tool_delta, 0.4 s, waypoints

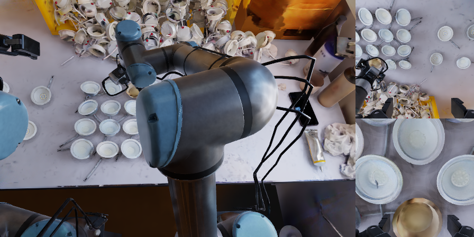R -101 842 542, -1 100 0, -73 0 68, 88. L -321 446 364, -5 88 47, -100 -2 -6, 88. Camera 861, 8 89 45, 100 -8 0

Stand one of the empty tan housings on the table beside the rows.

R500498504500500500460
